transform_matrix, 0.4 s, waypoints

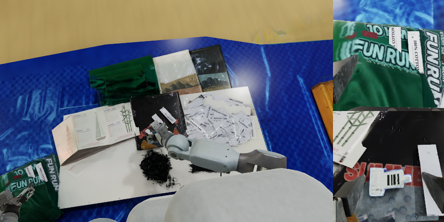R 426 101 87, 54 35 -76, 56 -83 1, 79. L 204 730 165, 64 28 -72, 40 -92 0, 101. Camera 103 66 1190, 35 -5 -94, -14 -99 0
right matrix: 0.629 0.562 0.537 0.426 0.436 -0.827 0.355 0.101 0.644 0.011 -0.765 0.087; gripper: 0.079
left matrix: 0.655 0.402 0.639 0.204 0.287 -0.916 0.281 0.730 0.698 0.000 -0.716 0.165; gripper: 0.101

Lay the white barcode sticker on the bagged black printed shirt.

right matrix: 0.638 0.550 0.540 0.388 0.424 -0.835 0.349 0.079 0.643 0.006 -0.766 0.165; gripper: 0.099
left matrix: 0.659 0.399 0.637 0.204 0.288 -0.917 0.276 0.730 0.694 0.002 -0.720 0.165
